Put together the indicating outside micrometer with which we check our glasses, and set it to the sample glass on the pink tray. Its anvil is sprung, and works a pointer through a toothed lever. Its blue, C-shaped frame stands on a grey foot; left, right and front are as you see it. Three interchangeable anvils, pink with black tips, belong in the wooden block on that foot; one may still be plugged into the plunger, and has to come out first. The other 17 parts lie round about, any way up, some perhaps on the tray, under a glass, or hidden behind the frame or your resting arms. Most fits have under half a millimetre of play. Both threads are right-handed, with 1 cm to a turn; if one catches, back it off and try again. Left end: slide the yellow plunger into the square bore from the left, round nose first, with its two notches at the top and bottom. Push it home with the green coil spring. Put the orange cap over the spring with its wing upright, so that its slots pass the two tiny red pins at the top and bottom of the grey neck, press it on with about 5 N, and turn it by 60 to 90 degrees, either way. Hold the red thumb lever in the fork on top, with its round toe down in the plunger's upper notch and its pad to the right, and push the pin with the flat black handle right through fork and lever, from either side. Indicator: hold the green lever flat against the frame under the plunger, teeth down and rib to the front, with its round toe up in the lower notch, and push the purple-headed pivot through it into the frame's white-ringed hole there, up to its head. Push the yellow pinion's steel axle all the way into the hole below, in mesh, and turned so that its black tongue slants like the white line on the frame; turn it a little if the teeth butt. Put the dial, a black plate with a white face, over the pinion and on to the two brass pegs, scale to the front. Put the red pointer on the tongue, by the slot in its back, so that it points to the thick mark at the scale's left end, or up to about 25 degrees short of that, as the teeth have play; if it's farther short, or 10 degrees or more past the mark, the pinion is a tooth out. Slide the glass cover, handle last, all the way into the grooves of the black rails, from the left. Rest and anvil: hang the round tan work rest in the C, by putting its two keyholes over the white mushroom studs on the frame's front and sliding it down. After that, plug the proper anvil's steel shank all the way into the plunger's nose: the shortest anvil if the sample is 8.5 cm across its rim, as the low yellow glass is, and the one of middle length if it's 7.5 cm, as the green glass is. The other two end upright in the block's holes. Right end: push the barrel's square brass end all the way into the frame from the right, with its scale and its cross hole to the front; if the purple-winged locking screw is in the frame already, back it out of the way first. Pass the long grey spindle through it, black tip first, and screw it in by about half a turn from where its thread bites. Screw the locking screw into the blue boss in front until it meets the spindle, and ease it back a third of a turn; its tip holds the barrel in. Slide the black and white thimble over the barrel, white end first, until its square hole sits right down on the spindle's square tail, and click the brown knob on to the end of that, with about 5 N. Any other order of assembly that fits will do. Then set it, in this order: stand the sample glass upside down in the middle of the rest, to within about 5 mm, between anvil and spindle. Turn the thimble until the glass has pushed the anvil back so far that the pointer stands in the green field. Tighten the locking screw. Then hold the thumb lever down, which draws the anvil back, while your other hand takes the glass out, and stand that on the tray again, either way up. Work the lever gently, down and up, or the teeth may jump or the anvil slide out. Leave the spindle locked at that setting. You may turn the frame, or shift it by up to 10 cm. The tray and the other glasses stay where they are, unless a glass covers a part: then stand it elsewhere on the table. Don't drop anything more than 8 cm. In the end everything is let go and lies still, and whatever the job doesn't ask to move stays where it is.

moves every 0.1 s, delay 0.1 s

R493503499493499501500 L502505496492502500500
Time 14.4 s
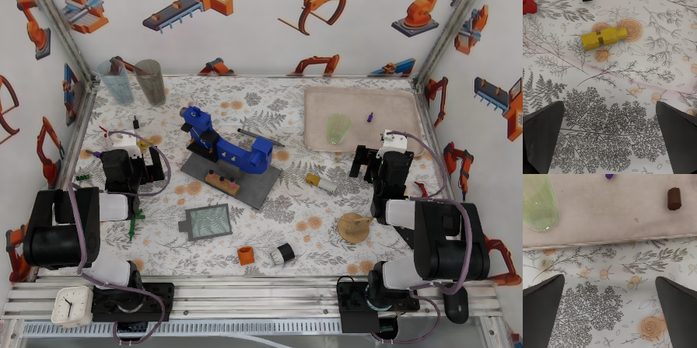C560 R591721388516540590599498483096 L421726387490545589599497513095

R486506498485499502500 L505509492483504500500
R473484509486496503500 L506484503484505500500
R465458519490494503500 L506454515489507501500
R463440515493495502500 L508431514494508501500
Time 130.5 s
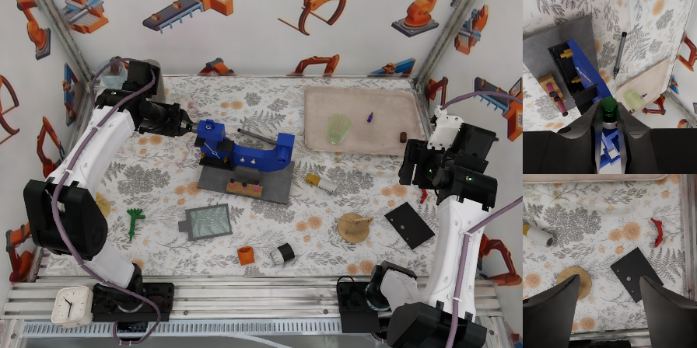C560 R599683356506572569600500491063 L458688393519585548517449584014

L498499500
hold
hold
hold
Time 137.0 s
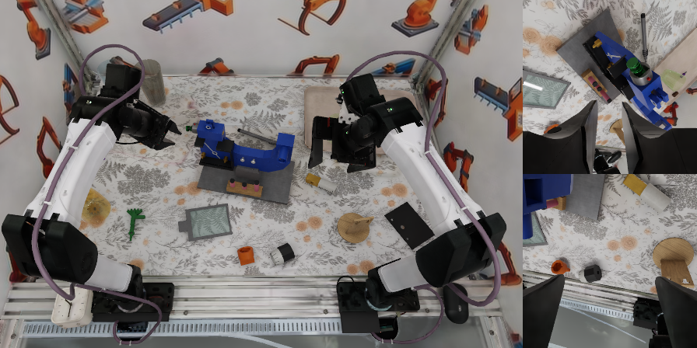C560 R547685360477593529597523502095 L453680378519584550552448567025

R466508477487502493500 L452499489507506524500
R468509475488502492500 L453500489507506524500
R468509474489501491500 L454500489507506524500
R481507481492502491500 L459499494506503520500
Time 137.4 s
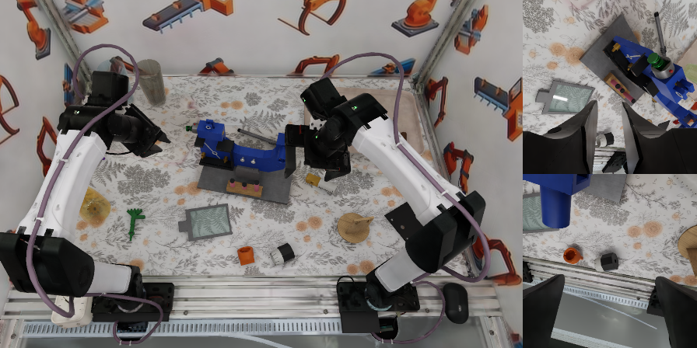C560 R533687354479596518598520504095 L446681374516583553567452557025

R483508479493502491500 L460498495506502520500
R482510477493501490500 L459498495506503520500
R475512472493499489500 L458498493507504521500
R479512476493499490500 L460496495507502519500
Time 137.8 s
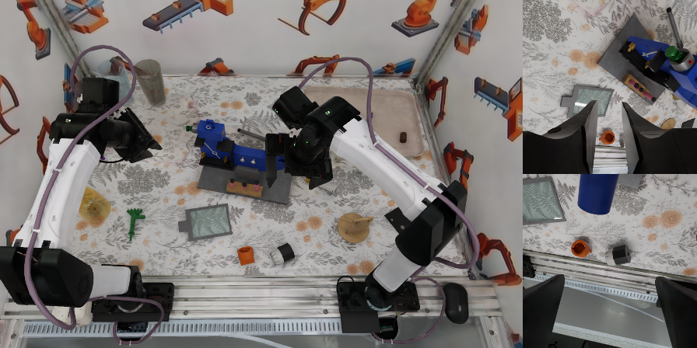C560 R523688349483598514598517506095 L442681370513583554576457548025

R482515476493501490500 L461496495508503520500
R483517476494501489500 L460496495508503521500
R478520473494500488500 L457496494509504521500
R484516478495500489500 L462494498508502519500
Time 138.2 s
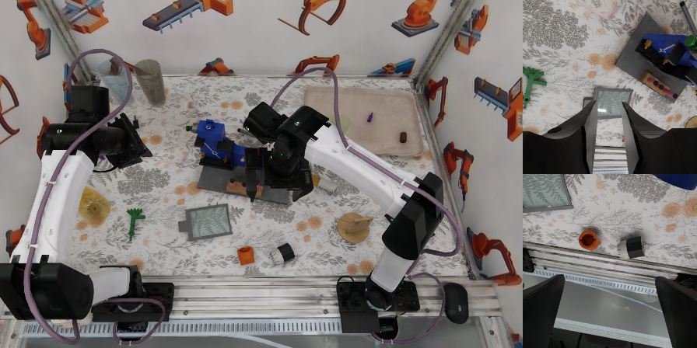C560 R513693342487599508599512509095 L437682366511582557585463538025

R487520481496501489500 L462493498508503519500
R488523482496501489500 L463494497508505519500
R484528480497500489500 L460495494509505520500
R487523483497499491500 L466494496508503517500
